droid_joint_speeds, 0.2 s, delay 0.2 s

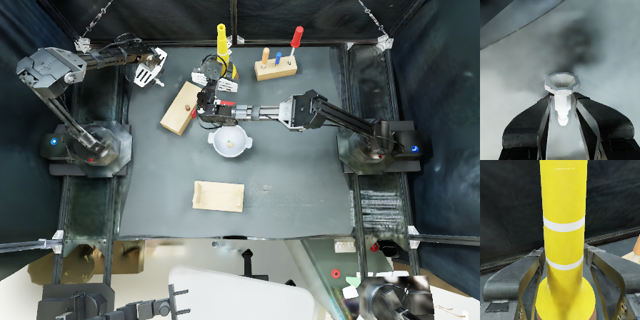R joints -8 55 -37 -80 95 111, 279 36 155, 96 -26 -14, -27 -96 -3, 39. L joints 52 10 35 15 47 -107, 273 301 15, 11 16 -98, 84 -54 0, 16. Camera -266 -8 1058, 21 -1 -98, -1 -100 1

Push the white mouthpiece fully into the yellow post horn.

[0.00, 0.00, 0.02, 0.00, 0.00, 0.02, 1.00, 0.00, 0.00, 0.00, 0.00, 0.00, 0.00, 1.00]
